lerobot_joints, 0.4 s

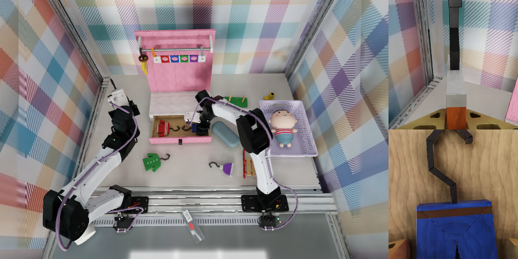R joints 32 127 95 -44 -14 -56, 384 -24 26, 7 33 -94, 100 -3 6, 64. L joints -21 60 42 12 -45 -4, 353 294 312, 91 40 -8, 40 -91 1, 10. Camera -161 1 954, 50 0 -87, -1 -100 -1
{"right_j1.pos": 32.1, "right_j2.pos": 126.9, "right_j3.pos": 95.4, "right_j4.pos": -44.5, "right_j5.pos": -14.3, "right_j6.pos": -56.0, "right_grip.pos": 69, "left_j1.pos": -21.3, "left_j2.pos": 60.1, "left_j3.pos": 42.2, "left_j4.pos": 12.4, "left_j5.pos": -45.4, "left_j6.pos": -3.8, "left_grip.pos": 10}

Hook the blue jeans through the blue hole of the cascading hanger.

{"right_j1.pos": 31.9, "right_j2.pos": 127.6, "right_j3.pos": 95.4, "right_j4.pos": -44.1, "right_j5.pos": -14.4, "right_j6.pos": -55.6, "right_grip.pos": 66, "left_j1.pos": -21.3, "left_j2.pos": 60.1, "left_j3.pos": 42.2, "left_j4.pos": 12.4, "left_j5.pos": -45.4, "left_j6.pos": -3.8, "left_grip.pos": 0}
